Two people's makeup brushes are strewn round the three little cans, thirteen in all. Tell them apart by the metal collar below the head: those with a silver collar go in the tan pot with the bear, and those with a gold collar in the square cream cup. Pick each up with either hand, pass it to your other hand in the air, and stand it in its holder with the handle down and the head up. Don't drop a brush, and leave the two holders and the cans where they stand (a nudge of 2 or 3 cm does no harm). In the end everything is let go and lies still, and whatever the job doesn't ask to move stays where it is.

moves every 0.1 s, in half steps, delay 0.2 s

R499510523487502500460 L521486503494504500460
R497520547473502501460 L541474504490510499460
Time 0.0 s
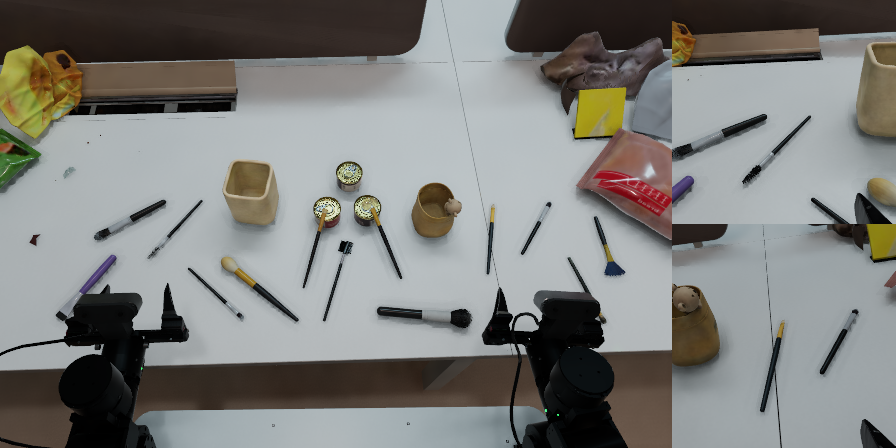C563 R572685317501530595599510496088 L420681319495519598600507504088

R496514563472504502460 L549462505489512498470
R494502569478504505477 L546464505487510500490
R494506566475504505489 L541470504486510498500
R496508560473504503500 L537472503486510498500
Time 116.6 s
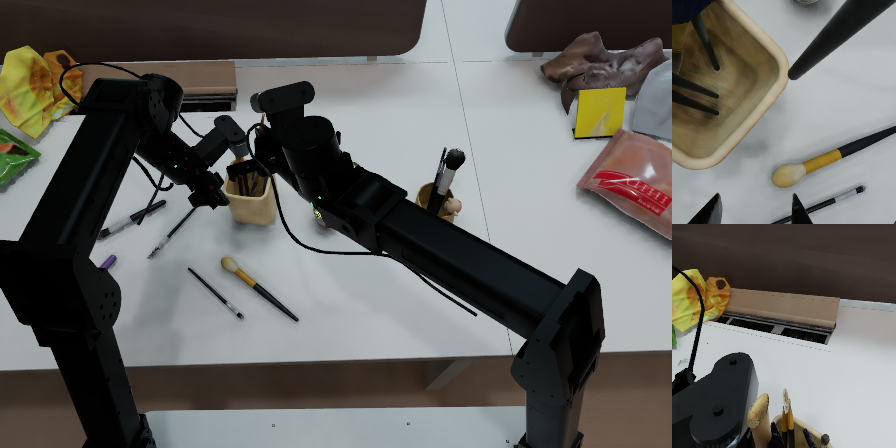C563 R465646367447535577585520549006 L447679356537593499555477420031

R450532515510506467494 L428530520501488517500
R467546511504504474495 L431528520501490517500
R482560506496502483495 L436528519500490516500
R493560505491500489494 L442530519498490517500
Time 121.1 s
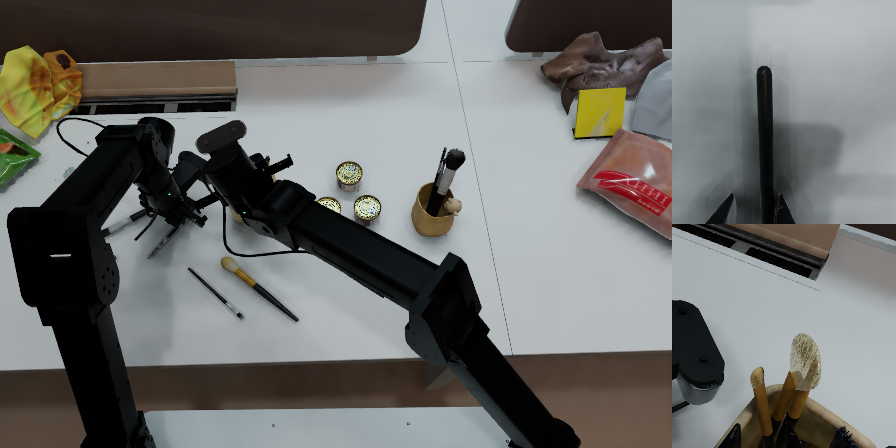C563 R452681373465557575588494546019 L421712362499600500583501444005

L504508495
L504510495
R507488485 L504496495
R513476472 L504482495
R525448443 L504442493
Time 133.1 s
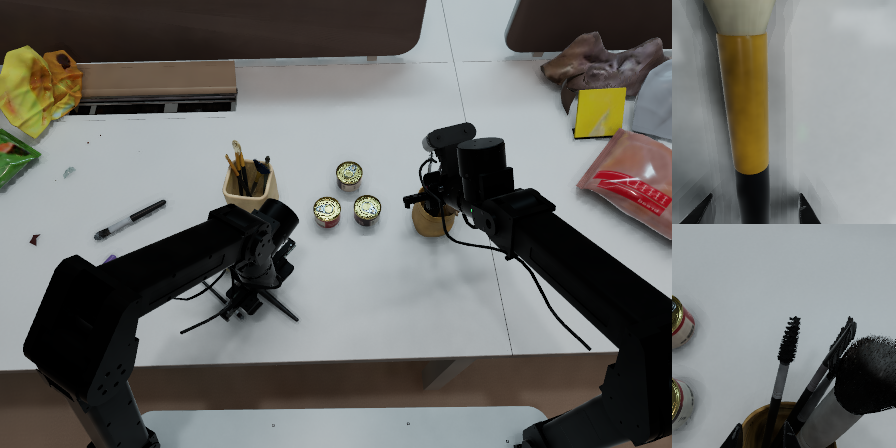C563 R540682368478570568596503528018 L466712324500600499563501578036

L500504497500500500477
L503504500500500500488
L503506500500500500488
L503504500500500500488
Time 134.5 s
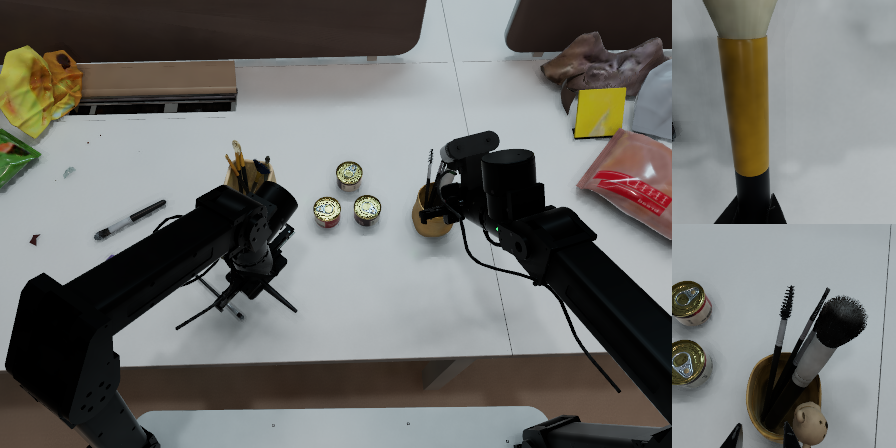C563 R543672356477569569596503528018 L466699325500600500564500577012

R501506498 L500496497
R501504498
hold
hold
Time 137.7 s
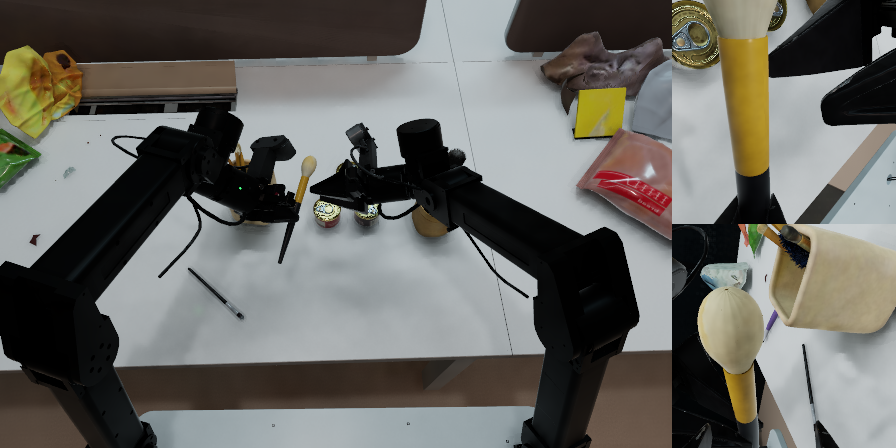C563 R487674354405530505531593522046 L481677344565576500569440460012

R483496501 L505496504502504494490
R486496504504500501491 L504498501
R485496505504500501491 L504500501
R486496504504500501494 L503500503
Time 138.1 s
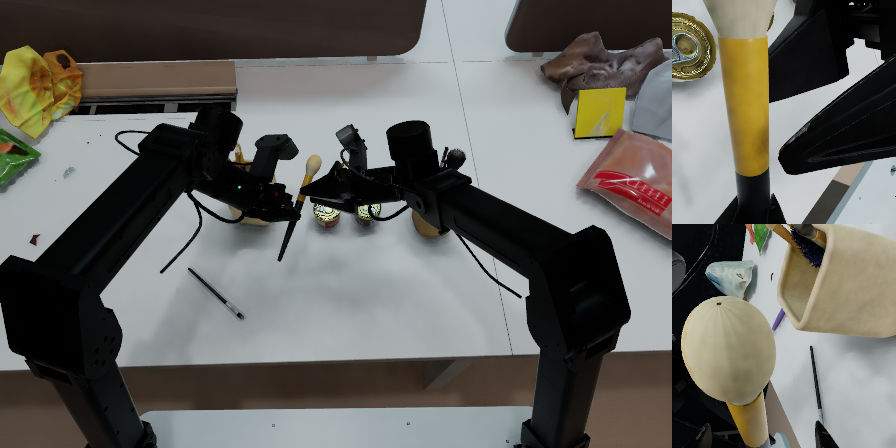C563 R484674354404529504529593523043 L481677345567574498565440454012

R486496501
R486496504
R489496504503500500462
R492496503503500500462
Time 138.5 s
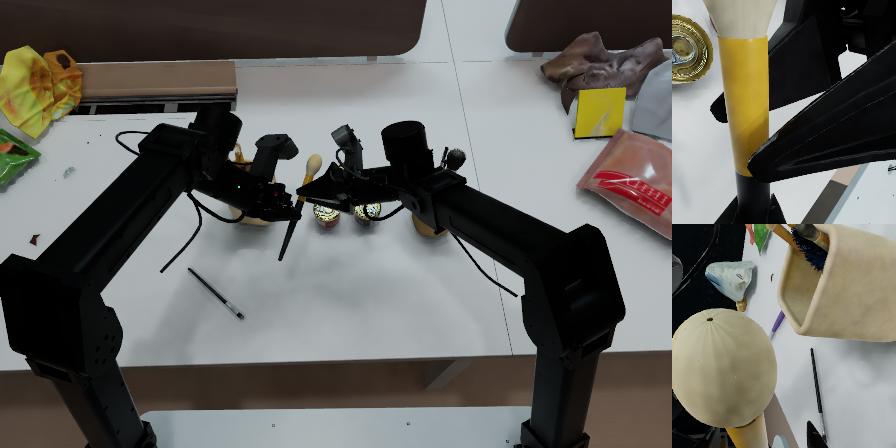C563 R482674354404529504529593523038 L482677345569573498564438454012

R496494502503500500476
R499500504503502500488
R499502504503502500488
R499500504503502500488
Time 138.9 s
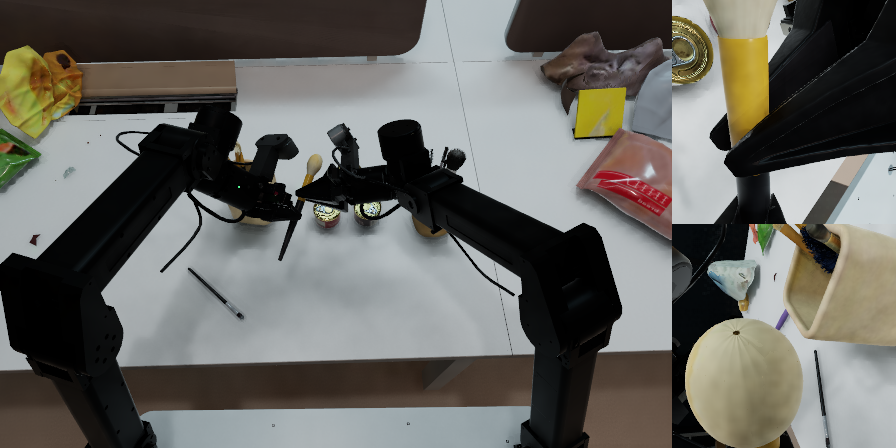C563 R481674354404528503528593524012 L482677345569573498564439453012

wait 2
L501498498500500500518
L501498498500500500518
L483484498500500500515
R500498494 L462470502
R493476499512504492490 L442470506502504507509
R486452504523510483490 L435480508502506513509
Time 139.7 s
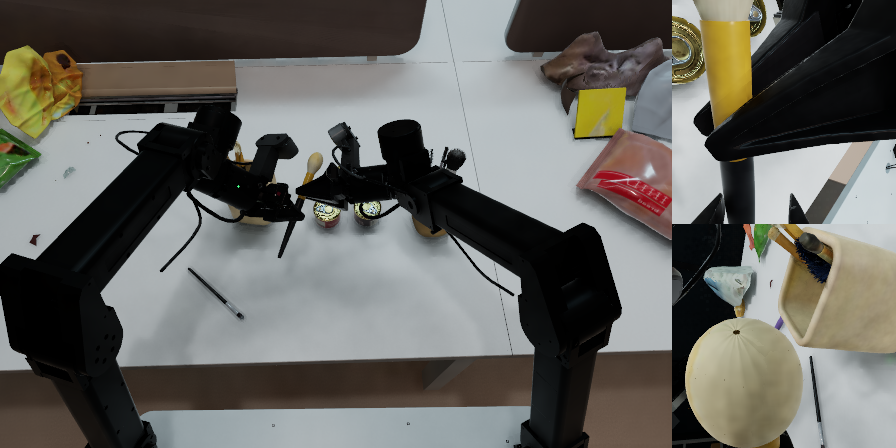C563 R481674355405529506530592524012 L480675345569572498563438454029

R482434508534514476490 L433502508503510515505
R484428513536516476490 L431520510502510520500
R488438514535518475490 L431530512502510520500
R490442512533518473490 L433532514503510518500
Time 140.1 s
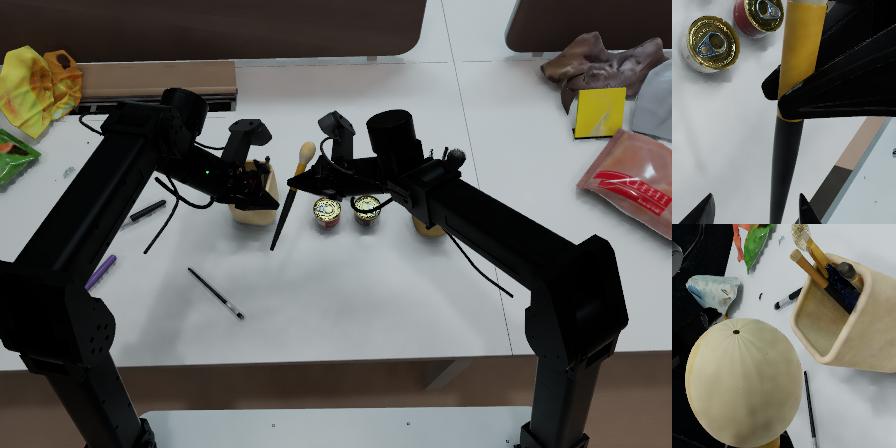C563 R477665357409538518542583537012 L468671348565576497564442449037

R490438512535518472490 L433534514503510518500
R490436515536518473490 L433532514504510520500
R490436515535518475490 L433532514504510520500
R490438515533518473490 L433532514503510518500
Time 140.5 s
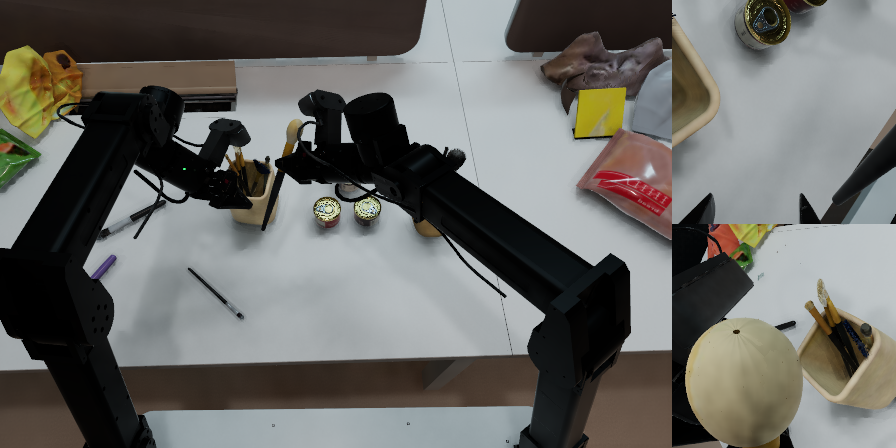C563 R474656359418546534557568546012 L458675351559580496566448445037

R484442518533518473490 L433532514503510518500
R480452520533518470490 L434532512502510520500
R472472526533520470490 L431532512502510520500
R466484531533520470490 L431532512500510518500
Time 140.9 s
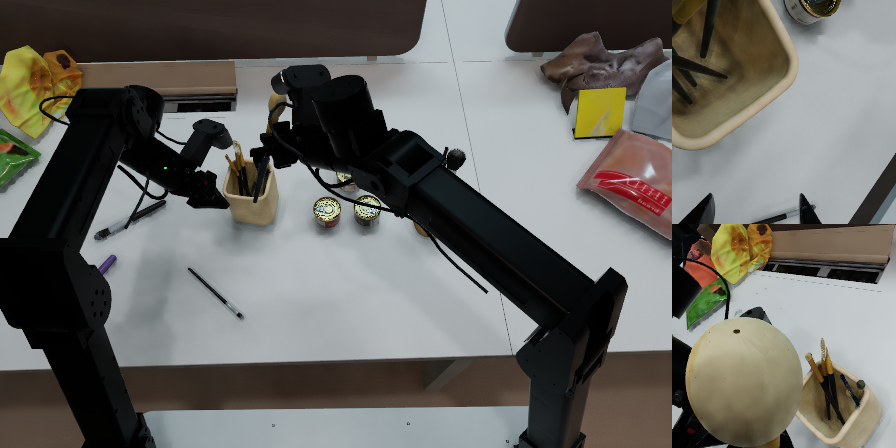C563 R469642362431548554572544553012 L446680354551586495567457440037

R464510533533520470490 L433532511501512517500
R468530531533520470490 L433530511501512517500
R471538531536520473490 L433530511502510520500
R473534532538518477490 L433530511502510520500
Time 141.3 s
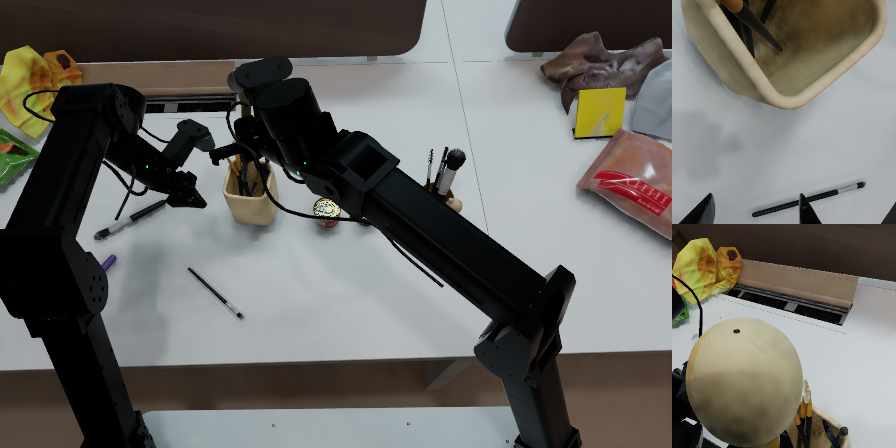C563 R462643367444547568582522552012 L436685357545589495567463435037

R481538526524514481490 L433530511500510518500
R490546521510510485490 L433530511500510518500
R497550516499506489490 L438528508500510518500
R498546511495504493490 L441526507500510518500
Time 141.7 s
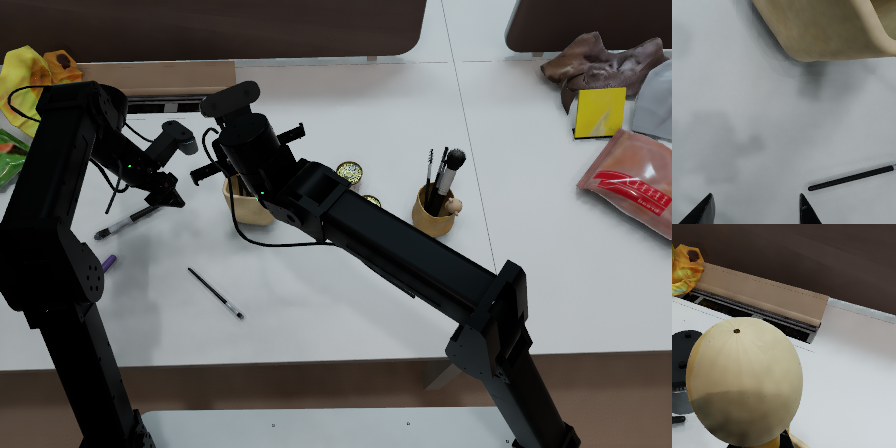C563 R456655371457543580588500547012 L424690361535593495566471430037

R499542510495502493490 L447522507501510517500
R502542510494502495490 L448522505500510518500
R502538510494502495507 L452520507500510518500
R501536508494502495500 L455520506500510518500
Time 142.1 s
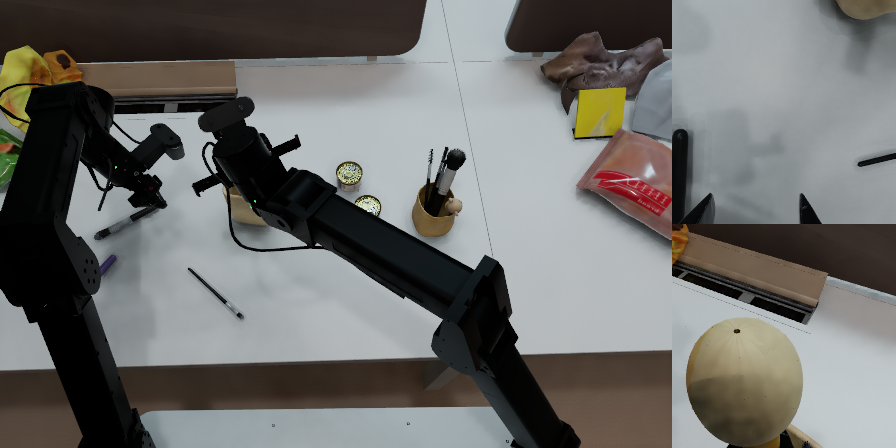C563 R455664372460547579588497547012 L415693363528596495564478426037

R499532504494502495500 L459518505501510517500
R499528504495502496500 L461516503503510518500
R500522506495502496500 L463516503503510518500
R500520506 L465514501500510518500
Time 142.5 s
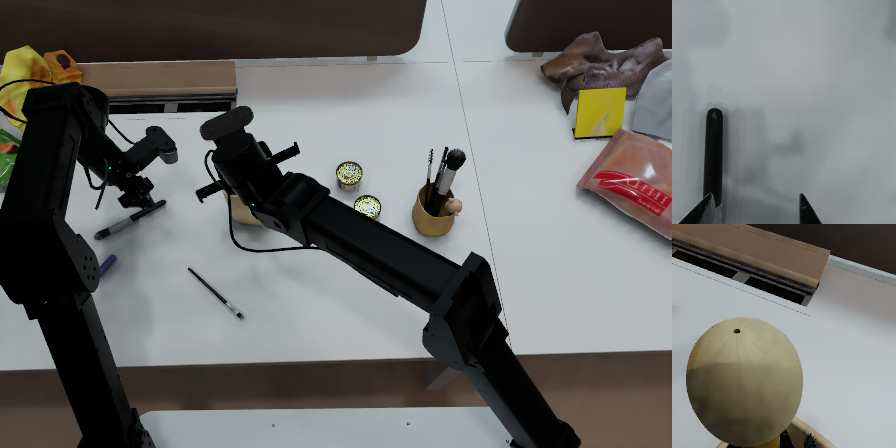C563 R455672373462552577588495547013 L409696365519598496561485422037

R503518505496502499500 L466510503502508520500
R503516505 L470510501501508517500
R502512504498502499500 L477508499500506513500
R502510504498502499500 L477504499501506514500
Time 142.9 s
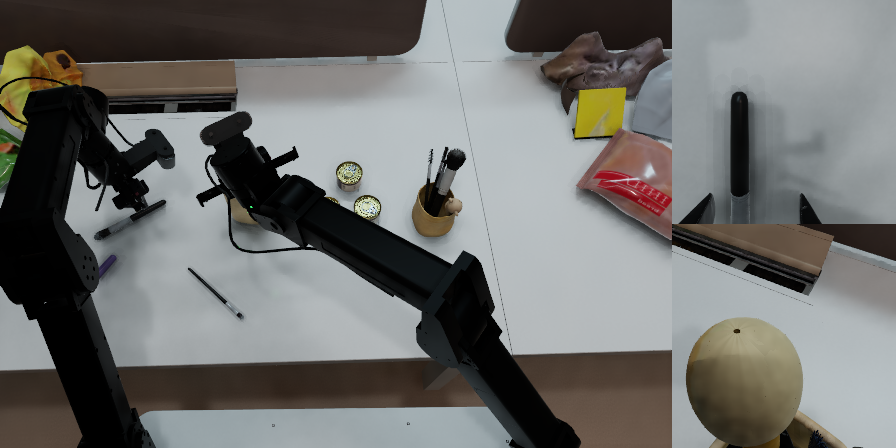C563 R455676374463554576588495546013 L405698365511599497557491419037

R502510504497502497500 L477504499500506516500
R503504503 L477502499501504514500
R503504503 L480502499501504511500
R502506504 L480502499501504511500
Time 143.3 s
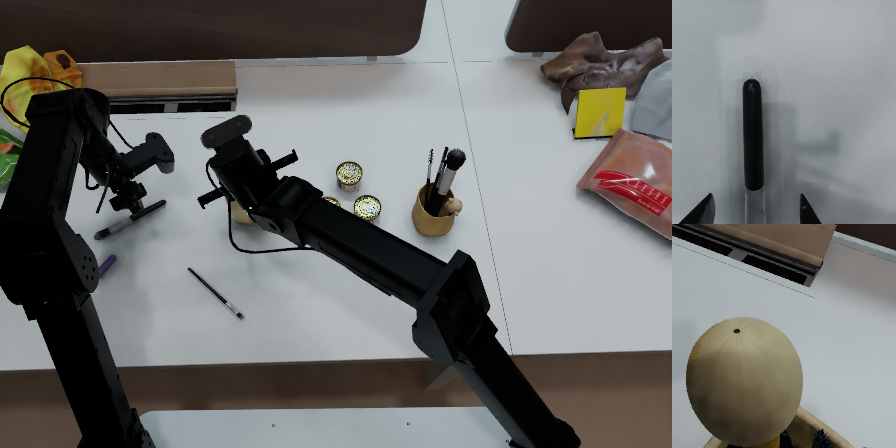C563 R454679374464556575588494547013 L403699366506600498555495417037

R502504504 L481500497499504510500
R502500504 L484498497498502509500
R503496503 L488498495499500507500
R503496503 L488498495498500506500
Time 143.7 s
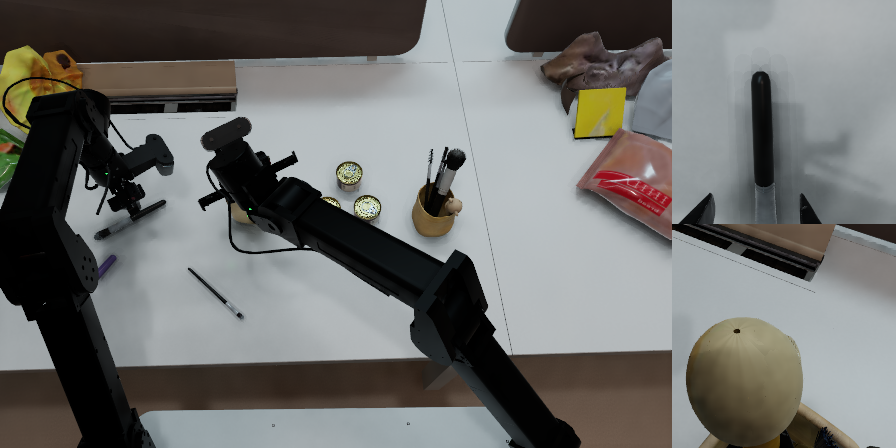C563 R454680374465556575588494547013 L402700366503600499553497415037

R503496503 L490498497
R502492504 L490498497
R502494504 L492502493
R503494503 L495504496
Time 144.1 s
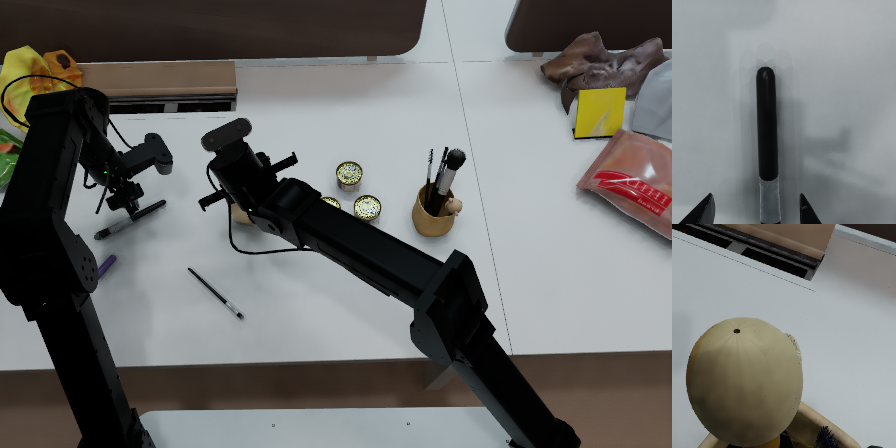C563 R454680374465556575588494546013 L401699367502600499553499415037

L498504496
hold
hold
hold
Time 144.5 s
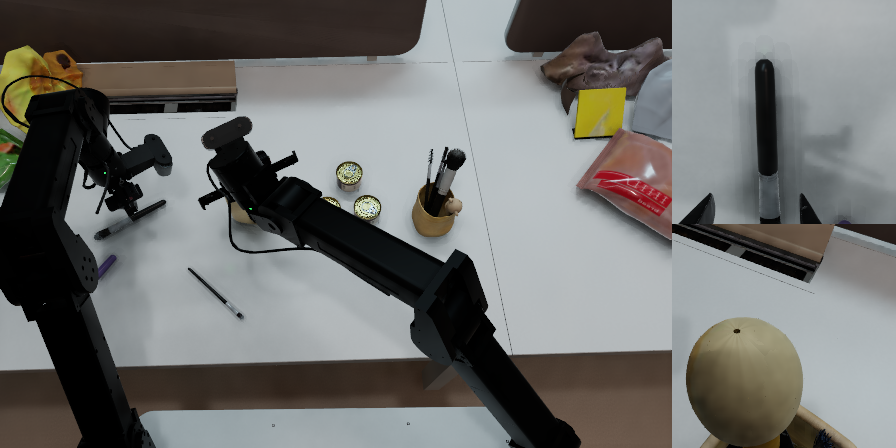C563 R454680374465556575589494546013 L400700366501600498553498415037

hold
R502500501498500499514 L500524500
R500500500498500499514 L500548500
R500500500500500500509 L500558503
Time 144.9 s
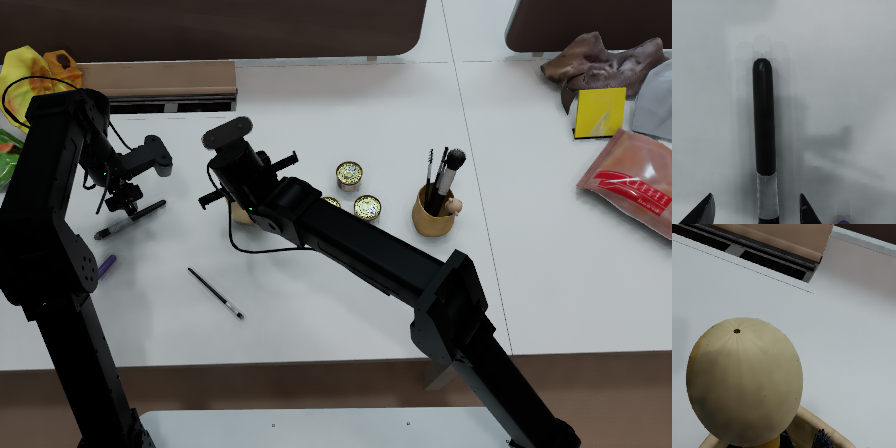C563 R454680374465556575589494546016 L401701365501600498553498415037

R498506499 L499560507
R498506499 L499546507
L498532506
L499514504
